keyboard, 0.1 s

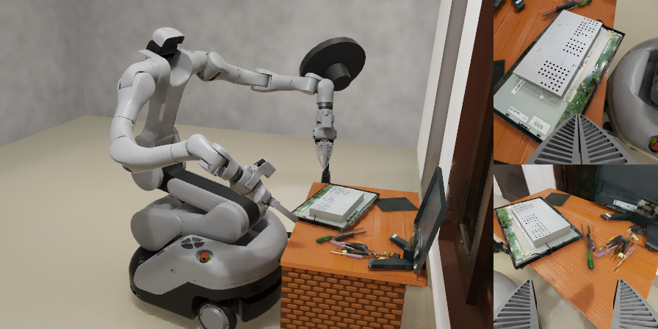R 132 725 1523, 68 67 30, 40 0 -92, 119. L 329 725 1972, -2 90 -45, -100 0 5, 0. Base. Camera 847, 0 34 94, 100 0 0

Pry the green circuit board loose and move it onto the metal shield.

B 5 2 -0.1
